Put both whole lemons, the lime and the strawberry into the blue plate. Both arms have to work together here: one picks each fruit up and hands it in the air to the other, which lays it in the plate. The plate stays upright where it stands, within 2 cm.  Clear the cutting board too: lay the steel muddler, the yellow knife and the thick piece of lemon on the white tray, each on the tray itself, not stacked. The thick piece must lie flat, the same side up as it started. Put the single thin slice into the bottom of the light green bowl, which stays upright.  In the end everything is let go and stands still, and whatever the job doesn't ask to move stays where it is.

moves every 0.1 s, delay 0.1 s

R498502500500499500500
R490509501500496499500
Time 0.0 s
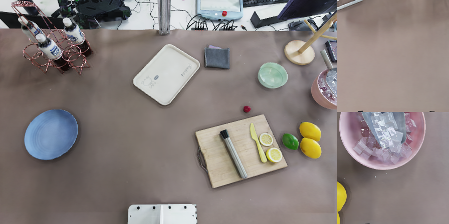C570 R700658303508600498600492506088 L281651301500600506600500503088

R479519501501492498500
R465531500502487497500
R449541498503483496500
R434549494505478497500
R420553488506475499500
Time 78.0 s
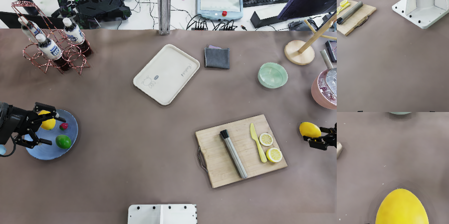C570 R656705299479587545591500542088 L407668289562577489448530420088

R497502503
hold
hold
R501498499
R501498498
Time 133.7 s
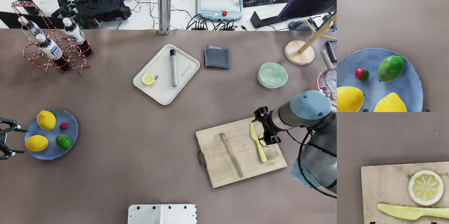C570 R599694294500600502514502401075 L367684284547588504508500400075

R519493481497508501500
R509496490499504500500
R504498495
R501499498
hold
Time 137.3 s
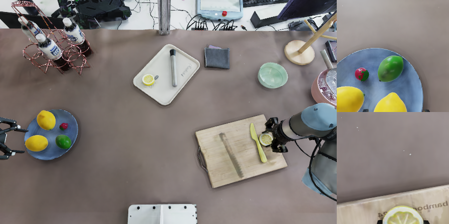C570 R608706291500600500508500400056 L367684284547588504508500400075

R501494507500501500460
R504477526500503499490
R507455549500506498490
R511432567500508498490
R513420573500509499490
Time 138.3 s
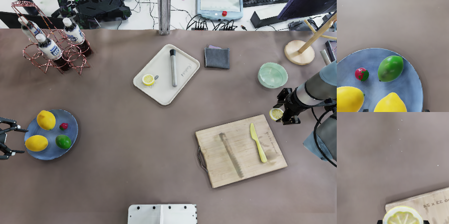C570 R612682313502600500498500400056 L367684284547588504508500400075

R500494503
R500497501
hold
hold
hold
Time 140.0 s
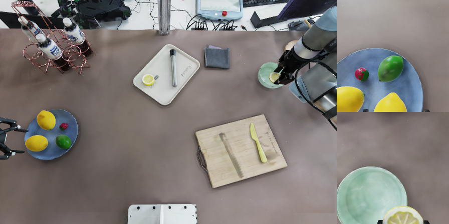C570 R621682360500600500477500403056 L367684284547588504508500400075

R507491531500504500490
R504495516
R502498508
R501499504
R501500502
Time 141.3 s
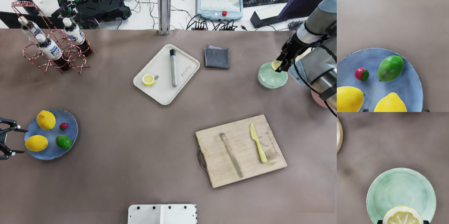C570 R624685369501600500473500404056 L367684284547588504508500400075

R510584496
R509574494
R506554494
R503534495
R501519497
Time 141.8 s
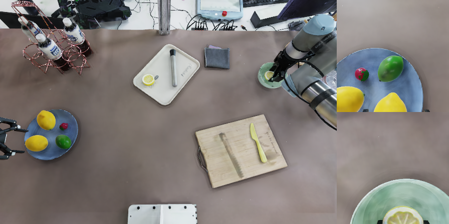C570 R627704368501600500474500404056 L367684284547588504508500400075

R499510498
R499505498
R498502499
hold
hold
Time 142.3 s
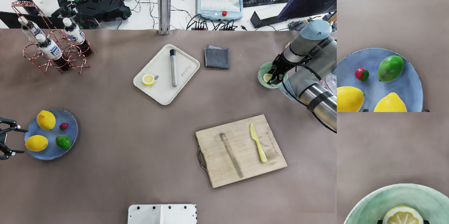C570 R626706367500600500474500404056 L367684284547588504508500400075

hold
hold
R500499500500500500514
R500499500500500501509
R500499500500500501509
R501499500500500501509
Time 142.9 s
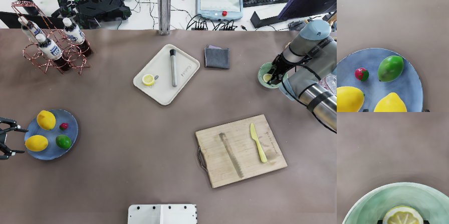C570 R626706367500600499474499404056 L367684284547588504508500400075

R501499500501500500509
R502500500
R503500500
R503501500
R502501500
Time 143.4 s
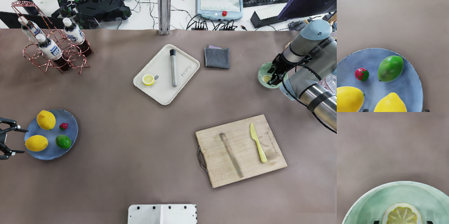C570 R626706367500600500474500403065 L367684284547588504508500400075

hold
hold
R499496499
R497482498500497500500
R494463496500493499500
R492441492500488498500
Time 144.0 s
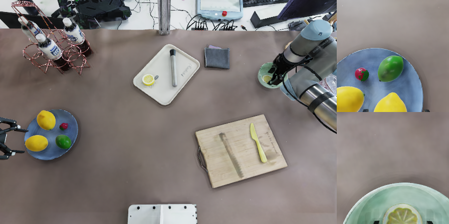C570 R626702367501600501476501403065 L367684284547588504508500400075

R491421485500484498500
R491407477501482497500
R493400469501481497500
R494402463501481497500
R496413462501483497500
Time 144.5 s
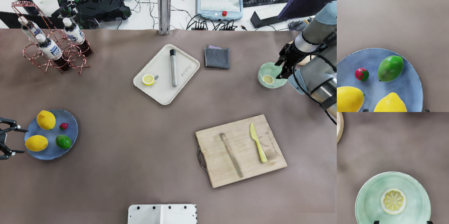C570 R623679362503600501492502400065 L367684284547588504508500400075

R498432467500487498500
R499455477500491499500
R500473486500495499500
R500486492
R500493496
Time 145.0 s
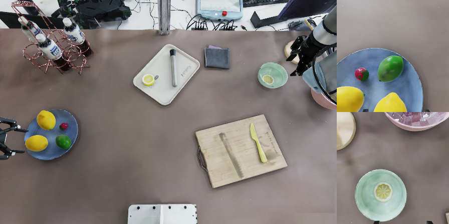C570 R623663354505600502503502400065 L367684284547588504508500400075

R500497498
hold
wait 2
R498507495500497499500
R494526479500487497500
R488551455500472494500
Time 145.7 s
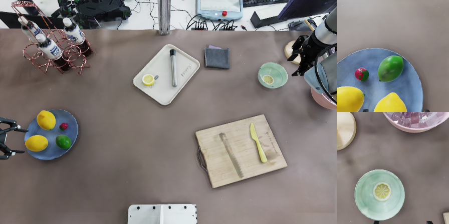C570 R623664352506600503507502400065 L367684284547588504508500400075

R480577424500454492500
R474593395501437490500
R478575410501447492500
R475572392502438492500
R472561377503431492500
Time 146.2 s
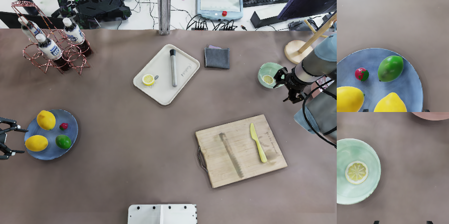C570 R617685329512599507552500415065 L367684284547588504508500400075

R477545399503444494500
R474534387504437495500
R472518382505434497500
R469504378506430499500
R468490383506432500500
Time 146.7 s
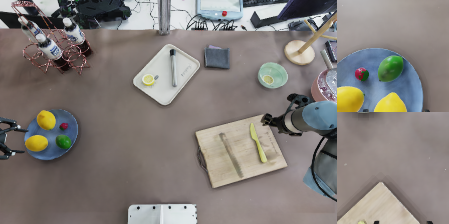C570 R609697295509598519594498466065 L367684284547588504508500400075

R471480399506441501500
R477478425505455502500
R484482451503471502500
R490489472502483501500
R495494485501492501500
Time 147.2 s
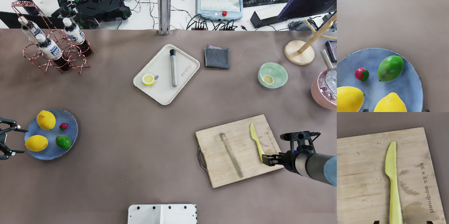C570 R602692270496597525599499516065 L367684284547588504508500400075

R497498493500496500500
R499499496
R499500498
hold
hold
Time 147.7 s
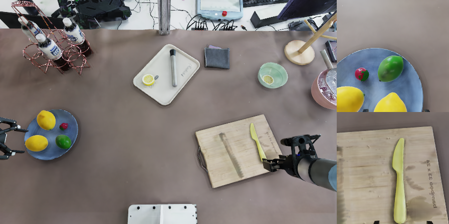C570 R601691269495597526598500519065 L367684284547588504508500400075

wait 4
R499514507
R495537521500499501500
R493549528
R493542526
R495530519
R497517512
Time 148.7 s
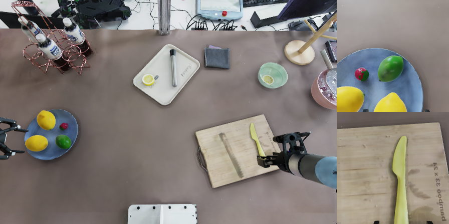C570 R600703274495597525598500520065 L367684284547588504508500400075

R498508506
R499504503
R499501502
hold
hold
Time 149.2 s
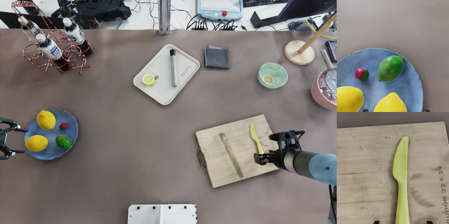C570 R600704275495597525598500520065 L367684284547588504508500400075

hold
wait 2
R500500500500500500460
R500500500500500500460
R500500500500500500460
hold
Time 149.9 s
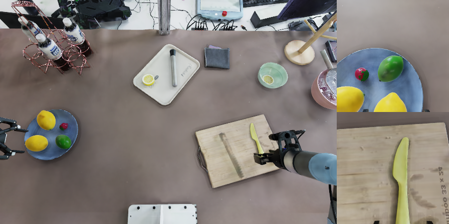C570 R600704275495597525598500520056 L367684284547588504508500400075

R500500500500500500460
R500500500500500500460
R500500500500500500473
R500500500500500500476
R500500500500500500480
